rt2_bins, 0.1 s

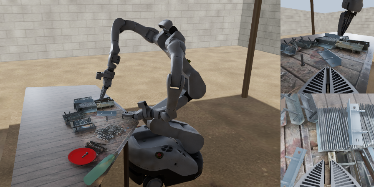R 492 -161 98, 34 -1 -94, -4 -100 0, 12. L 370 73 38, 67 -71 -23, -73 -69 1, 6. Base. Camera 841 1793 854, -31 -89 -34, -94 33 0

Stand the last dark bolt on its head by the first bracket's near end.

0 127 132 127 128 126 125 227 127 128 127 128 128 128 205 128 128 128
